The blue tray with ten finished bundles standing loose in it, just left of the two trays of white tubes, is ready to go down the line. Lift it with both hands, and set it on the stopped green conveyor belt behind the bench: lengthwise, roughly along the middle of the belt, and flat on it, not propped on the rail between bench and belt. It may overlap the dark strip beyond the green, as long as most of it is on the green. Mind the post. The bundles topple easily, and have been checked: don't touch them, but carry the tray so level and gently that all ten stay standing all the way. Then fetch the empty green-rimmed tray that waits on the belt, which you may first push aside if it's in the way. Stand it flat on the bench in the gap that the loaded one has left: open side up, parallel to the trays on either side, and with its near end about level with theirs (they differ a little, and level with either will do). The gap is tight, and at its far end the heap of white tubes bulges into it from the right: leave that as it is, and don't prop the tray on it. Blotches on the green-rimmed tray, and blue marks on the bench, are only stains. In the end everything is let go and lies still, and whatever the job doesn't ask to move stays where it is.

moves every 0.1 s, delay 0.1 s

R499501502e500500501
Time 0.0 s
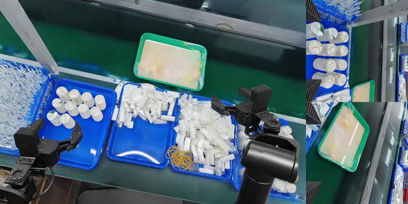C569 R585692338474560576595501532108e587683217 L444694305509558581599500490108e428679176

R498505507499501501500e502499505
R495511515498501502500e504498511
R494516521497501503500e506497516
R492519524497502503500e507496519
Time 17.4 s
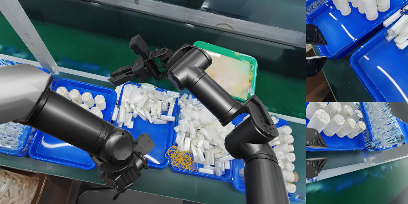C569 R479706349423563498522530593021e577644281 L476702269454588515556541428024e441589281

R488500492498498502500 L502503492500499501500
R489500492498498502500 L502504493
R489500492499498503500 L503504493501500501500e503511503
R490500492499498503500 L502503494e501511503
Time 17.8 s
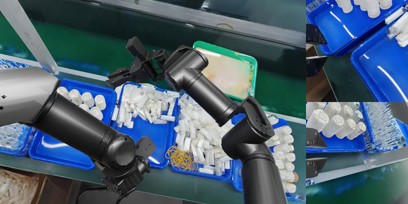C569 R476707348422563497520530593021e575645281 L477703267453587515557543430024e443591281

R493499493 L502502494
R494496495
R494495495
R494495495
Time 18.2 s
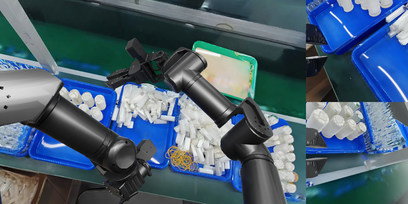C569 R476709347422562496520530593021e575645281 L477704266453587515556543430024e443593282

R494495495
R494495495
R494495495
R495496496
R497497498
R499498499
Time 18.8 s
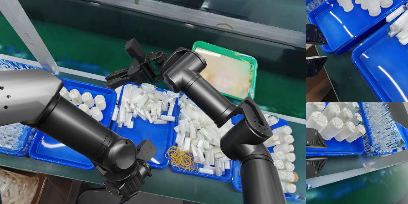C569 R474708346421561495519531593021e575645281 L477704265453587515556543430024e443593282

hold
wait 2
R495503500 L497505501
R491507500 L494510502
R484512500 L489517502
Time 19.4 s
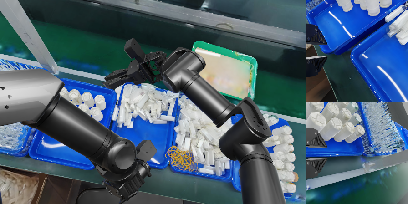C569 R473708346421561495518532593021e573646281 L477705266453587516556543429024e443594282

R481518499 L486521503
R480518497 L486522503
R484516498 L488519503e490518503
R489512499 L491514502e490515502
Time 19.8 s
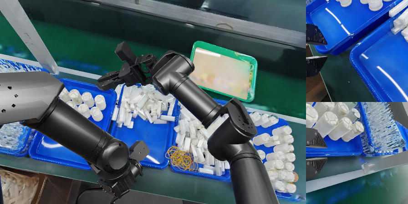C569 R465713346421561495518531593021e565647281 L472713267453587516556543429024e441599283

R491510498 L493511501
R492509498 L494509502
R492508499 L494509502
R494507499 L495508502
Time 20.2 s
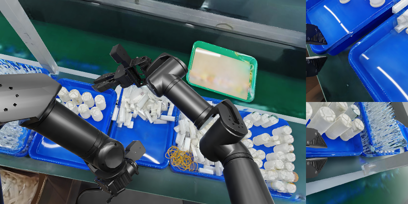C569 R461716345421561495518532593021e560647280 L470718268453587516556543429024e439603284

R495506499 L495507502
R495506499 L495506502
R495506499 L496505501
R497505499 L497504501
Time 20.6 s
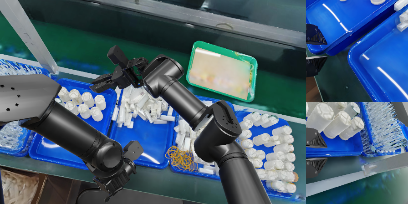C569 R459718345421561495518532593021e556647280 L469720268453587516556543429024e439605284

R498504499 L497504502
R499503500 L498502502
L499501501
R500501500501500499479e502497502 L499501501500499500475
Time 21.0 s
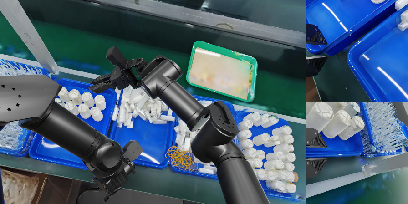C569 R458719345421561495518532593021e554647280 L468721268453587516556543429024e438605284

R500501500501500499479e502497502 L499500501500499500475
R502501501501499499487 L499500501500499500484
L500501500499499500492
L500501500499499500492
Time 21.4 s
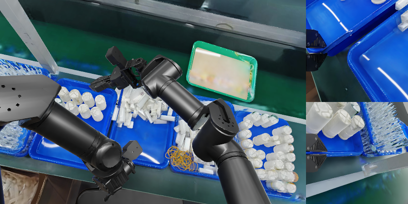C569 R458719345421561495518531593004e554646280 L468721268453587516556543429009e438605284

L500501500500499500492
L500501500
L499501500
L499500500
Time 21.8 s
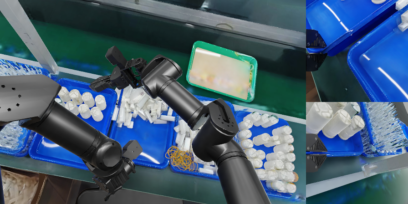C569 R458719345421561495518531593004e554646280 L468721268453587515556543429009e438605284

L500501500
L500501500
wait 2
R501500499 L500499500
R501499499 L500498500
R500496500 L499495500
R499493500 L499493501
R499490502 L498491503
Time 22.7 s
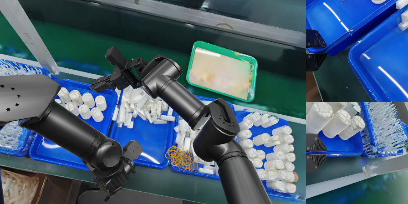C569 R458719344422562494518531593004e555646281 L468721267453587515557542429009e438605284

R499489503500501502497 L498490503
R499490502 L498492503
R500493502 L499494503
R499495502 L498496503
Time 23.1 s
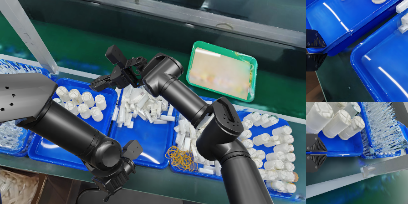C569 R459716344421561494517531593005e557646281 L468718267453587515556542429009e438603284

R498496502 L498498503
R499497503 L498498504
R499497503 L498498503
R499497502 L499498503
R499497502 L499499503
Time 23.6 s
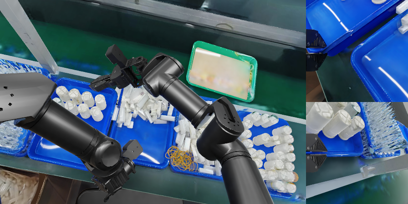C569 R459716345421561494518532593005e558646281 L468717268453587515556542429009e437602283

R499497502 L499499503
R499497502 L499499503
R499497502 L499499503
R499497502 L499499503
R499498501 L499499502
R499498501 L499499502
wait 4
R500498500 L500498500
R501497500 L501497500
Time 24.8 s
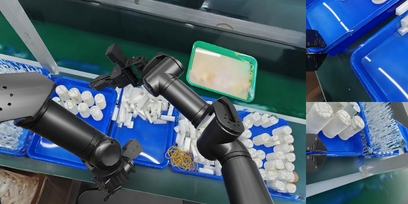C569 R458715345421561495518532593004e558646281 L468717268453587515556543429009e437602283

R502494499 L502493500
R503491499 L503490500
R503485500 L504485501
R504482500 L504482501500500501492
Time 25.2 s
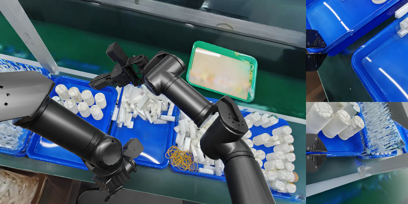C569 R459712345421561495518532593004e560645282 L469714268452587514557543429009e437600283

R505475502 L503475503500501501492
R507470504500501501497 L502470504500503501492
R516472507501505501497 L500474506501507501492
R524479508500509501497 L500480507501510501492
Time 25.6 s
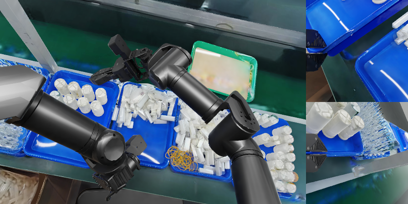C569 R462702346420560497520532593004e567643283 L470704269451586515554543428009e437593281

R530485507500511501497 L499484508500512501492e506478493
R533488507500512501497 L498487509500513500492e506478493
R521493504500507501497 L498492506501509500492
R521495503500508500497 L498494506500509501492
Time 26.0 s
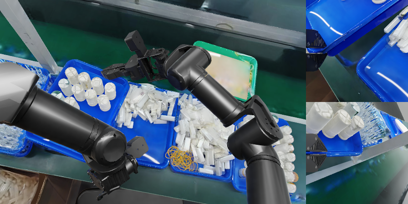C569 R473696350420559509533532589004e581644280 L469698273454586523543544421009e437585279

R529495505500512499497 L497493509499512501492
R522495504500508500497 L499495508500508500491
R522496505500508500497 L499496510500509500491
R529497507500512500497 L497495514500513500491
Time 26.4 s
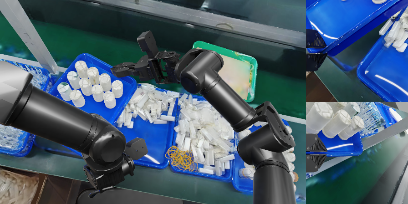C569 R482694352422559520545532583004e589646277 L468696276457585529531544416009e436583278

R521497505500508500497 L499496511500508500491
R518499504500506500497 L500498510499507500491
R521499506500508500497 L499499513500509500491
R519499505500507500497 L500499512500507499491
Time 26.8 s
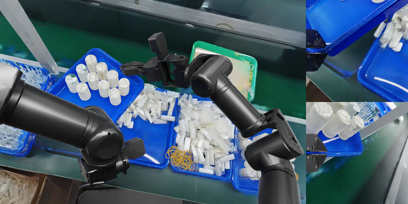C569 R491692355425559530555532577004e594648273 L467694282461585534519544412009e434583277

R514501505500505500497 L500500510499505500491
R512501506500505500497 L500500511500505500491
R511501506500504500497 L501500511500505500491
R508501504500503500497 L501501506500503500491
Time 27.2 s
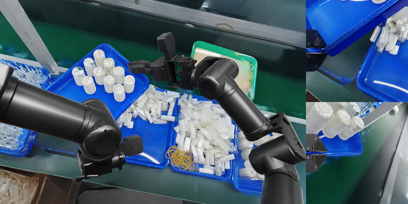C569 R497692358427559536561532572004e598649271 L466694287464585538512544411009e432584277

R507501503 L501501506500502500491e494509502
R506501504500502499497 L501501506500503500491e493510503
R507502504500503499497 L501501507
R506501504 L501501506500502500491
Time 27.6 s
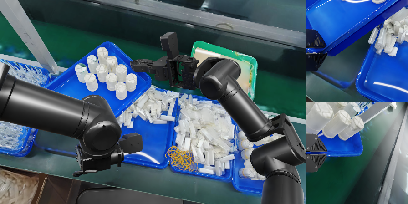C569 R499692360429559538564532570004e598649270 L466694290465585539509544411009e430587278

R505501503 L501501505500502500491
R505501503500502500497 L501501505
R504501502 L501500503
R502501500 Le496505501
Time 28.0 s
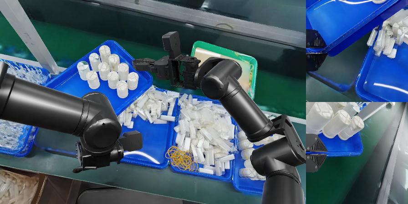C569 R501692361429559540565532568004e599649270 L467694292466585540508545411009e430588278

Le496504501
hold
hold
hold
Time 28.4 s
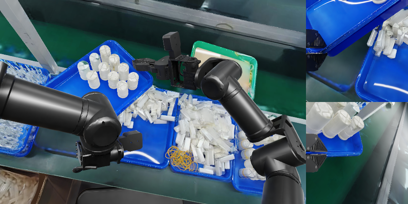C569 R501692361430559540566533568004e599649270 L467694292466585540507545411009e429589278

R503501502 L501501503499502499491
R505501505500501500497 L501501507500503499491
R509500509500503500497 L501500512500504500491
R512500511500505499497 L502500516500505500491
R515500514500506499497 L502500521500505500491
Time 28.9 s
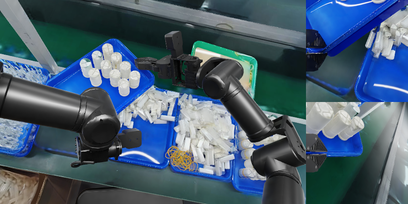C569 R503693364431559542568532566004e599649270 L467695296468585541504544410009e427591279

R516502515500506500497 L502501523500506500491
R517502515500506500497 L502501524500506499491
R516502513499506500497 L503501522499506499491e496504500
R513502511499505500497 L503500518499505499491e500497499
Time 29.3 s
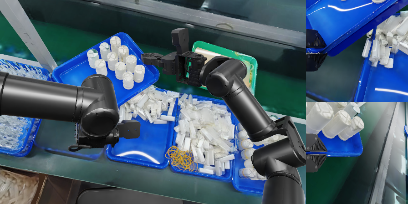C569 R510693370435559548573532560004e599649270 L467695305472586543496544410009e425597279

R510501510500504500497 L502497515501504500491
R508501508500504500497 L501499512501504500491
R508502507500504499497 L502500511500504500491
R508502506500503499497 L502500510499503500491e501493498
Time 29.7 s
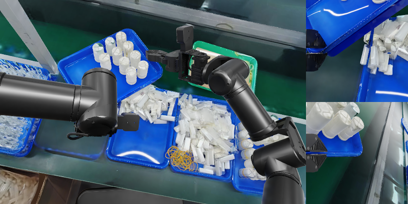C569 R514693374438559552577532555004e599649270 L467695312475586545491544411009e424597279

R507501506500503500497 L502500510500503500491e503485497
R507500507500503500497 L500498512501504501491
R507501506499503500497 L500499511501504501491
R507502506499503500497 L500499511500504500491e503484496
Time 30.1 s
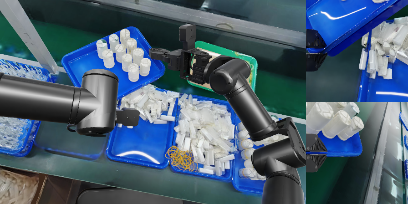C569 R517693376441560554580532552004e599649270 L468695317477586545488543411009e424594278

R508501507500503500497 L500500513500504500491e505478495
R509499509500504500497 L499498517501505501491
R510500509500505500497 L499499518501505501491
R512501510500506500497 L499500521501506501491
